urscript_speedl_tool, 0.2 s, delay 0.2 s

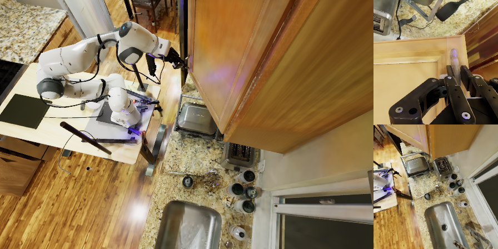R -17 758 676, 66 74 15, -25 2 97, 15. Camera 1355, 0 92 40, 100 0 0

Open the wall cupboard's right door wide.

speedl(in_tool([0.094, -0.040, -0.088, -0.18, 0.02, -0.20]), a=5)
rq_move(255)
